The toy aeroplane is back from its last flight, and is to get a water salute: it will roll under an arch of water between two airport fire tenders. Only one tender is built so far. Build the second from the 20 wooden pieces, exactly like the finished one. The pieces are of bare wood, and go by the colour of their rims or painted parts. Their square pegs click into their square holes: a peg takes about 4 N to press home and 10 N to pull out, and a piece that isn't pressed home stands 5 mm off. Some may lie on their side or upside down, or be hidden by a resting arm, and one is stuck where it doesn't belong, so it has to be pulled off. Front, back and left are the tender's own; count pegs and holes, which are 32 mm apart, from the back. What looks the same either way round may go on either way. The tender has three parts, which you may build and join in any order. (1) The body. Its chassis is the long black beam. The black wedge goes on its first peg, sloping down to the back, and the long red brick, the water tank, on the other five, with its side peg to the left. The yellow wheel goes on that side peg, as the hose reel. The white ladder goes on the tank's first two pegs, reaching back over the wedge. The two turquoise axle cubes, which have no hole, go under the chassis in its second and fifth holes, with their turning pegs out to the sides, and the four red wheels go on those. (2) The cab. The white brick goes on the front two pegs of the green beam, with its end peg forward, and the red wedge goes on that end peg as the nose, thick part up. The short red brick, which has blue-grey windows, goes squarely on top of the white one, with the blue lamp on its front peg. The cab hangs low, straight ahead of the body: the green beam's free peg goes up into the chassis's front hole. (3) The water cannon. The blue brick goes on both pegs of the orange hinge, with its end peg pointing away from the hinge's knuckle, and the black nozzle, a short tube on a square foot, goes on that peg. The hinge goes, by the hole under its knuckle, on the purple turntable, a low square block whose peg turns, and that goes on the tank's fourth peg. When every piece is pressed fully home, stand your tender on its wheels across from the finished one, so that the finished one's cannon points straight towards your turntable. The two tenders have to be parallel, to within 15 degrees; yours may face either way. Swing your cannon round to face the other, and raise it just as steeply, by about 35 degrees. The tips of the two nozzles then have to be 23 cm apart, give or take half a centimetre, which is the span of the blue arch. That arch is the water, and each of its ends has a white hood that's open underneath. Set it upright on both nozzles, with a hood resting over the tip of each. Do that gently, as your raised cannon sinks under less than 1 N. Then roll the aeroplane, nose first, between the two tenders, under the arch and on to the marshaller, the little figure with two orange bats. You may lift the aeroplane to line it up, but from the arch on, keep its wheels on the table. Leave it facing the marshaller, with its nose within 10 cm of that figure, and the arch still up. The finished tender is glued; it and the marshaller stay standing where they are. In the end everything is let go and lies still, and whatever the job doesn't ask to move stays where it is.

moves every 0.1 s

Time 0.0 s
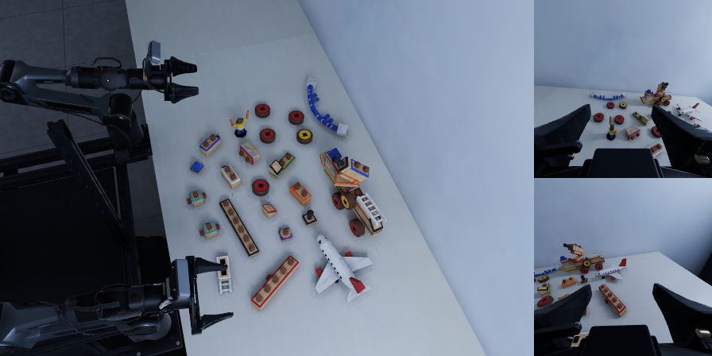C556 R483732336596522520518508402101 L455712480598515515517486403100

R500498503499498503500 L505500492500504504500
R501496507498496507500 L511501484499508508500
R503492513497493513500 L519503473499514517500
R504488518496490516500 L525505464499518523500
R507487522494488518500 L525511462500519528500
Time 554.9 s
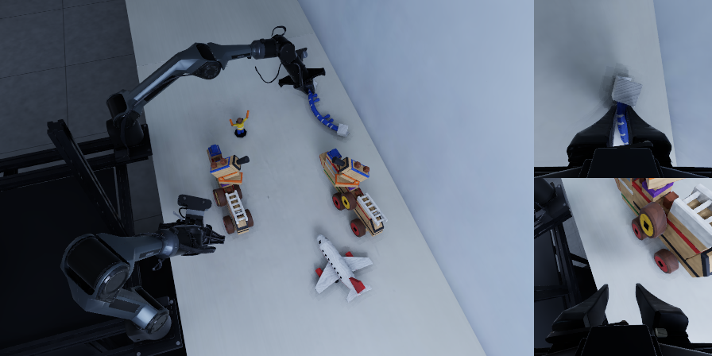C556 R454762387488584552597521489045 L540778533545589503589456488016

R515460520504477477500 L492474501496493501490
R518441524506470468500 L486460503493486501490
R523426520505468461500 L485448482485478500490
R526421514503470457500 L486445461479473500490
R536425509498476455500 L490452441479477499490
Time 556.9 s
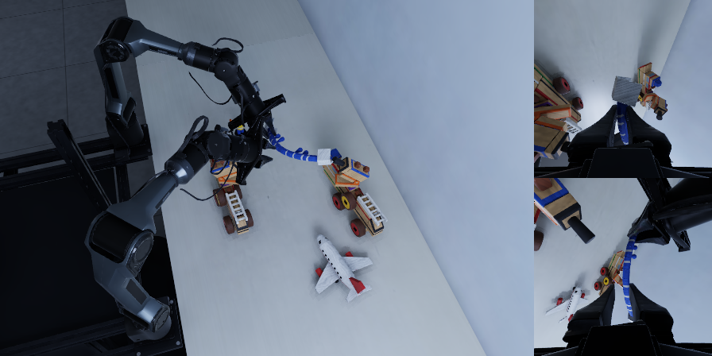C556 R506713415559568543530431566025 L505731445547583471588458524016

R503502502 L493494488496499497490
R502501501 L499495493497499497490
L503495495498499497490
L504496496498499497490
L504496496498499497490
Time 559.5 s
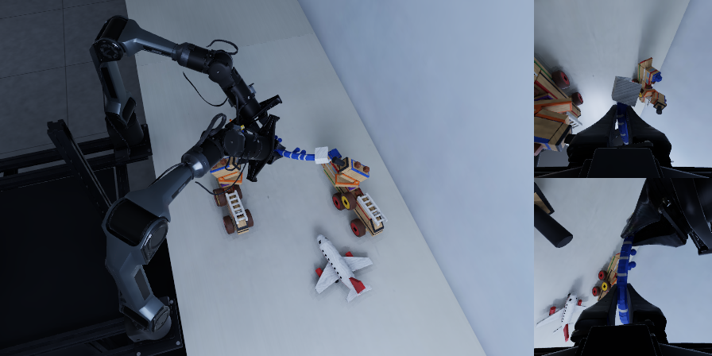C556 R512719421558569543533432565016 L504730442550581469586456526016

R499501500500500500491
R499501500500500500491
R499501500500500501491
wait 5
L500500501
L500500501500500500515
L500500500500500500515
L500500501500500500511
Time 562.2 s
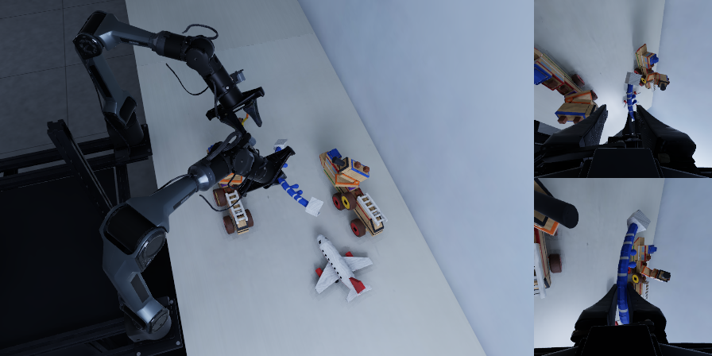C556 R512730405547583531577445530015 L492717439549581469585448496049

R478529451519550539490 L474495485522529494500
R474527455519551538490 L475497486522529494500
R470523460518552538490 L477499487522529494500
R467521464518552537490 L479501488522529494500
R465517469517552537490 L480504489522529494500
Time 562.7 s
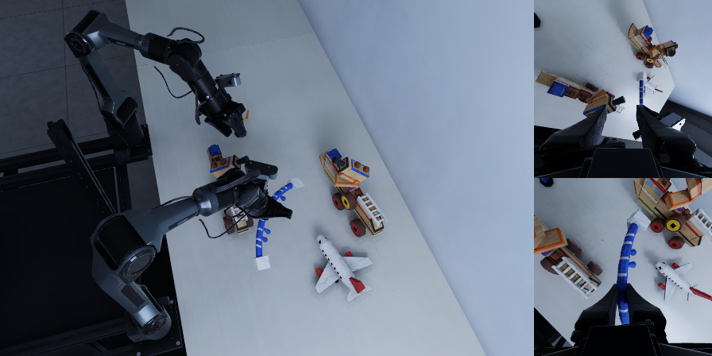C556 R502739388524593526592487463015 L485715433545585472571447454049

R463514473516552537490 L481506490522529494500
R462509479515551538490 L482509491523529494500
R461506484515551539490 L484511492524528495500
R462502489515550539490 L486513493524528495500
R463499493515549539490 L487515495524527496500
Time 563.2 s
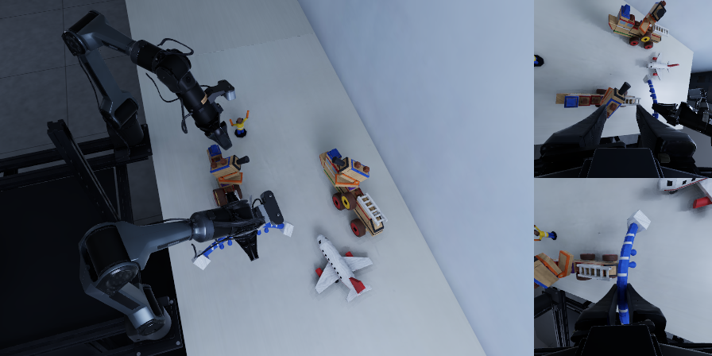C556 R487743379496592539529539413015 L478716427542588479537463415049

R468496497513543535490 L489520496525527496500
R473494500512537532490 L491523496526527497500
R479493501509527524490 L494526497525524498500
R484494502507520519490 L497527498524522498500
R489496502504512511490 L499526500519517499500
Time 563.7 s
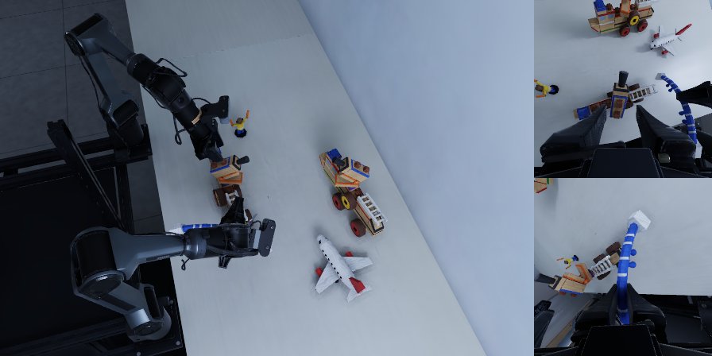C556 R480741378487583554477550417015 L475723423541591490506487401049

R492498501503506507490 L502524501515513499500
R494499501502503504490 L505520502509507500500
R495499501501501503490 L507516501505503499500
R495499501 L506513501503501500500
R494499501 L506511502
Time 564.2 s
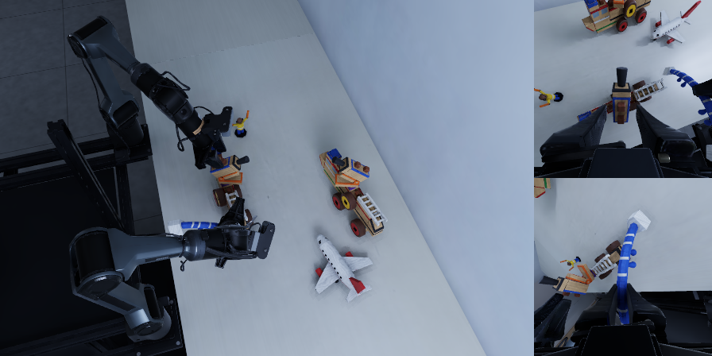C556 R479741379486582555470550419015 L476729423541591496495497400049

R495499500 L505508502
R497500500 L503506502
L502505503
L502505503
L502505503
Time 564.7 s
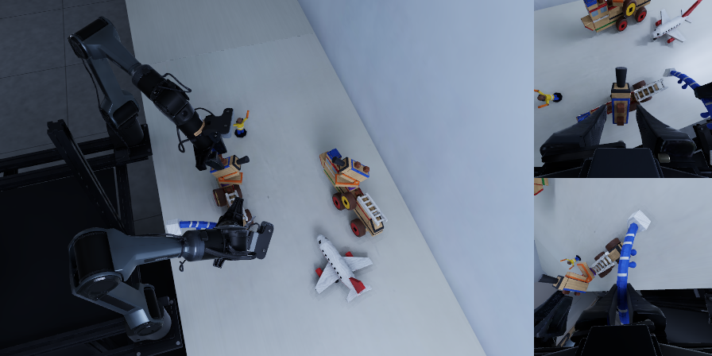C556 R478740379485582556470550419015 L476730423541591496495498400049

L502504502
L502503502
L501501501
hold
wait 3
L505508499
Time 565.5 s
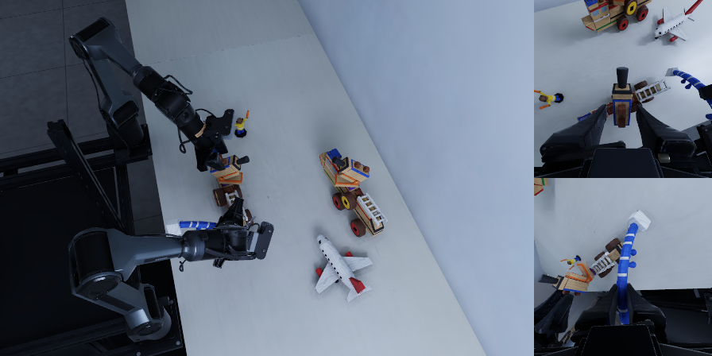C556 R478740379485582556469550419015 L477731423541591497494499400049

L509515498501500499500
L511520498
L510520498
L508514499
L506509499
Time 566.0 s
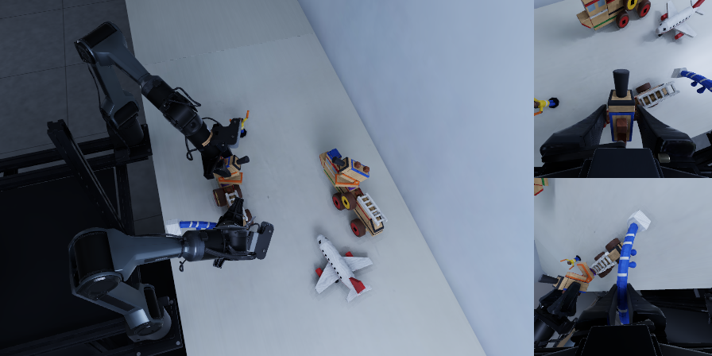C556 R478740379485582556469550419015 L480738423541591498494501400049

L503504499
L501502500
L500501500
hold
L500500500500499500471
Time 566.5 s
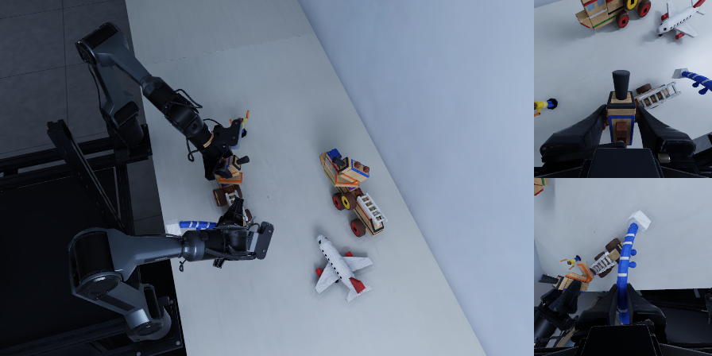C556 R478740379485582556469550419015 L481739423541591498494501400043

L501499500500499500471
L500499500500499500484
L500500500500500500489
L500500500500500500489
L500500500500500500489
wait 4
L499500500
L498500500500500499490
L498500501500500498490
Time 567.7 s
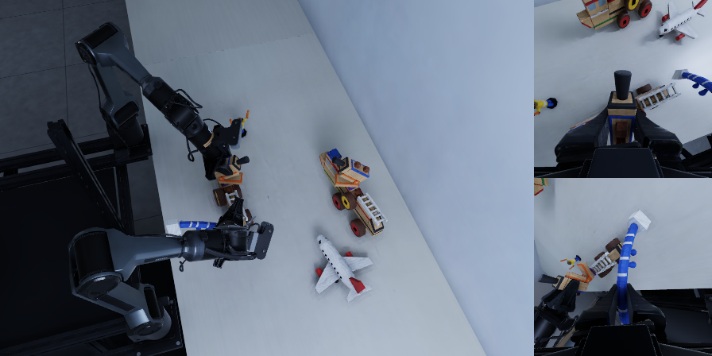C556 R478740379485582556470550419015 L481739423542591499495501400031

L497501503500500497490
L497500504500500496490
L497500504500500496490
L497500505500500497490
L497501505501500497490
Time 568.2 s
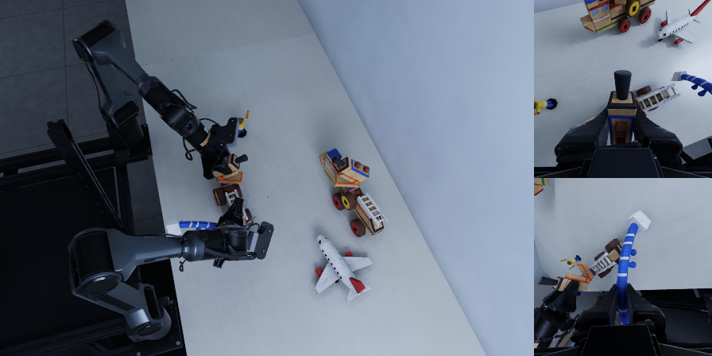C556 R478740379485582556470550419015 L480739424546589498496500400031

L497501504
L497501504
L498501504
L498501503
L498501503
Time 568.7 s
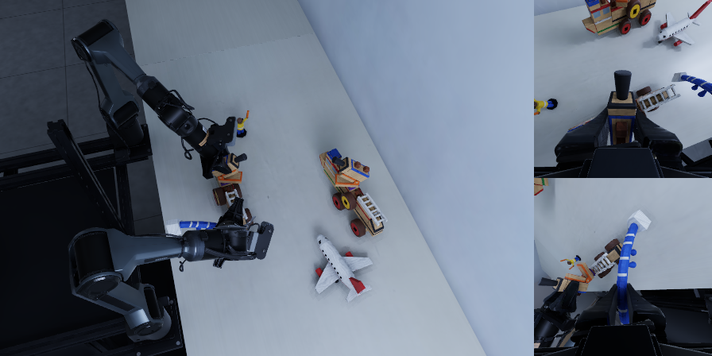C556 R478740379485582556470550419015 L480739424547588498496500400031

L498501503
L498501502
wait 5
L500500500
hold
hold
hold
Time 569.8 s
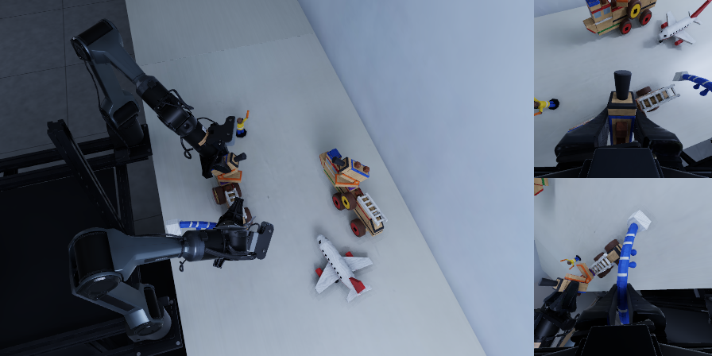C556 R478740379485582556470550419015 L480739425548588498496501400031

L501499499499500500519
L501499499499500500519
L501499499499500500513
L501499498
L501499498
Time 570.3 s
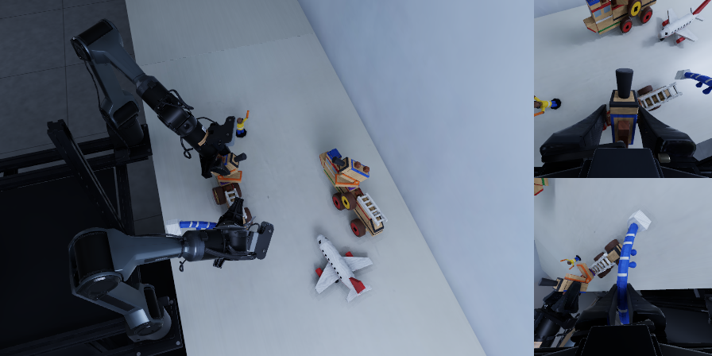C556 R478740379485582556470550419015 L479739425547588499495502400049

L501499498
L501499498
L501499498
L501499498
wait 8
L498497499
L496494499500501500500
R505497503500500498490 L493489499
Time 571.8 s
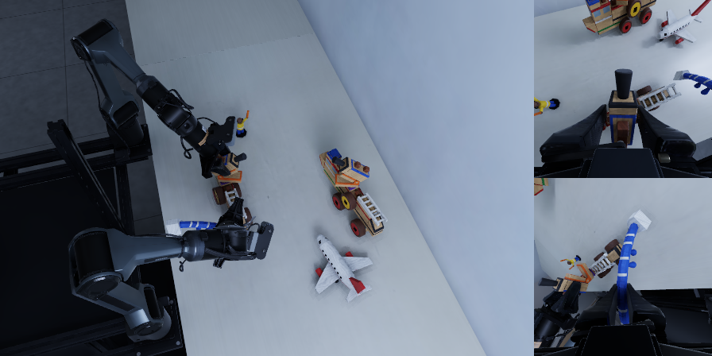C556 R478740379485582556470550419015 L479739425547588499495501400049

R511494506499500497490 L490484501
R519487514499501495490 L488479501
R526481521499502495490 L487478500
R527477525499503495490 L489478502
R526474527500504495490 L491479504
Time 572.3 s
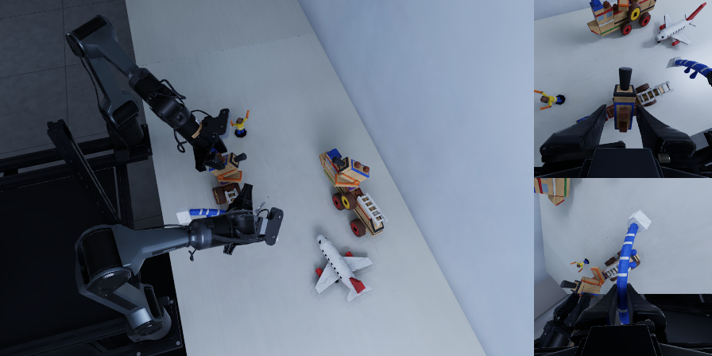C556 R485734386490582557471552420015 L476732426547588499496500400049

R523472528500503495490 L493481507499502501500
R522471529501503494490 L494482509498503502500
R520471529501502494490 L495483511497504503500
R520471528501502493490 L496483513497504503500
R520471528501501492490 L496482515496506503500
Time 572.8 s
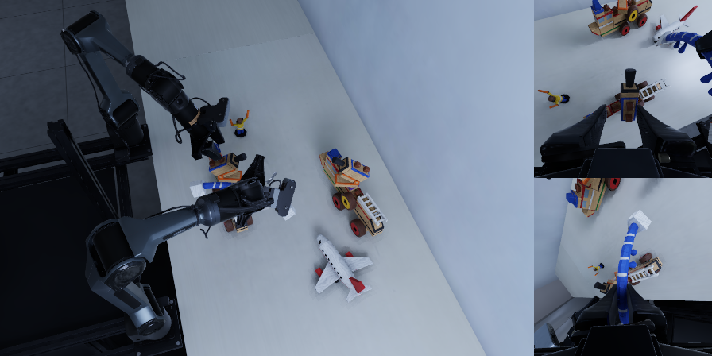C556 R493723396498581559473556422015 L474727429544590494492497400049

R520472527501501491490 L495482516495507503500
R522473528501501490490 L495483516494509503500
R524473528502501488490 L494484515493510503500
R527474530502502486490 L495487514493511502500
R531475531502502484490 L495489513493512501500
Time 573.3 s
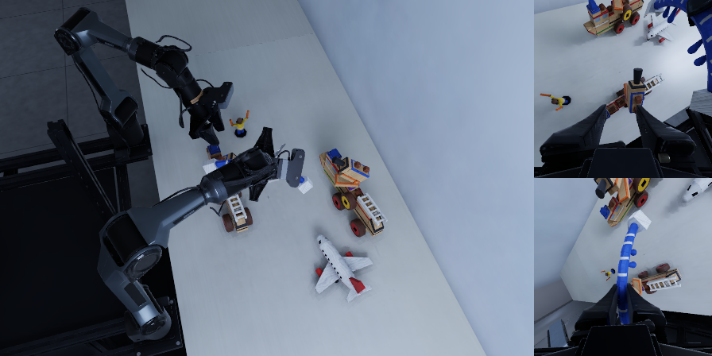C556 R502711409510579560482561423015 L474722436538590480481487403049

R533477532502503483490 L496493512492512500500
R534480531502503482490 L495497511492512500500
R531484530503503483490 L495503511492511500500
R529487529503502483490 L495507510492511500500
R524494524503502486490 L496509510491510499500
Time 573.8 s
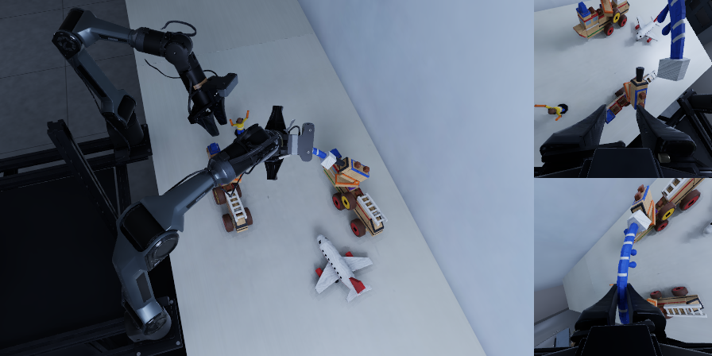C556 R512707420525575561494565424015 L474721442536586465469476408049

R519499520503502489490 L497511510490509498500
R514502512502502492490 L498513511490508497500
R509503508502501495490 L500514512489506497500
R505503505502501496490 L501516513489505496500
R504503504501501497490 L502517514489503495500
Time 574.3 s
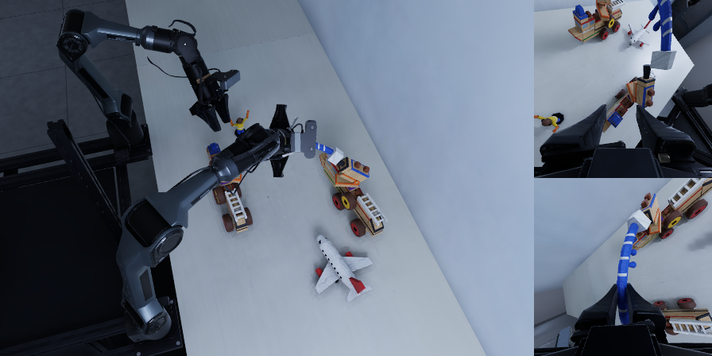C556 R516710423530573562496566425015 L475726449538578451461465415049

R504500504501500497490 L502515515489502493500
R503497504502500497490 L504513517489500492500
R503496504502500497490 L506509519490498489500
R503496504501500497490 L507505521491496487500
R503495504502500497490 L507501520493496486500
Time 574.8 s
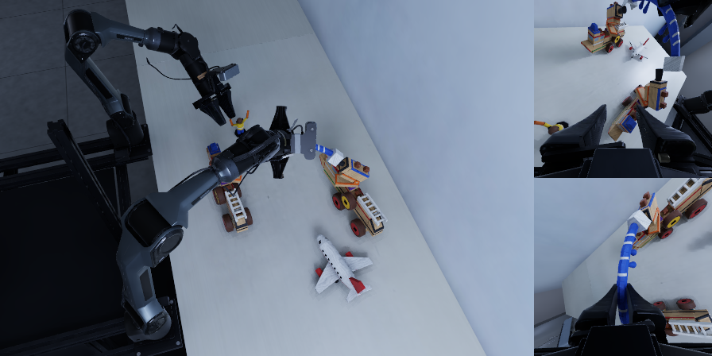C556 R516711423531573562497565424015 L478730458552565444459461417049

R503495504502500497490 L507497519495496487500
R503496504501500497490 L505496514497497489500
R502497503 L503495509498498491500
R501498502 L500497502497500495500
L499498498497501498500
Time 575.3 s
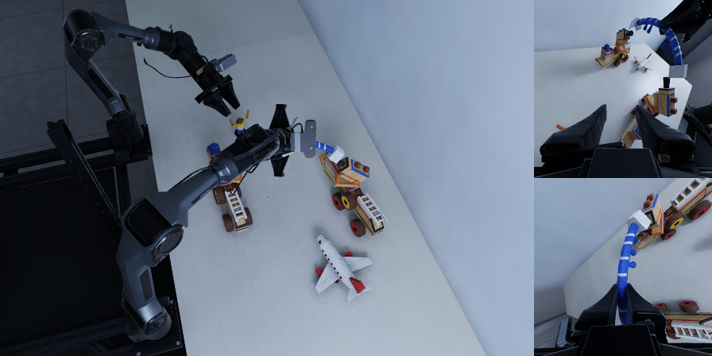C556 R516710424532571563498566425015 L481728465563557447459466415049

R501499500 L498500496497502500500
L497501494497502501500
L497500494498502500500
L497500494498502500500
L497500495
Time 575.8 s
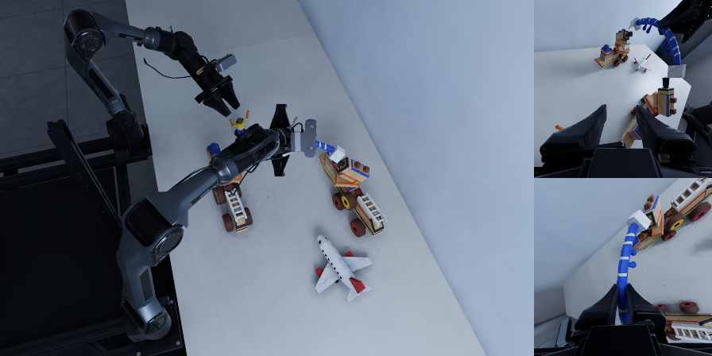C556 R516710424532571562498566425015 L481728465563556446459465416049

L498500496
L499500498
hold
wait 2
R501504500501500500490
R502507499502499500490
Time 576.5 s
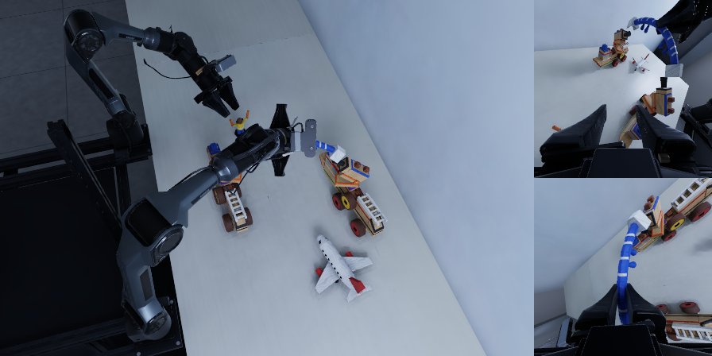C556 R517710424533571563498567426015 L480728464563555445458464417049

R502510499
R500509499502498501490
R501508499
R501509498
R501510498
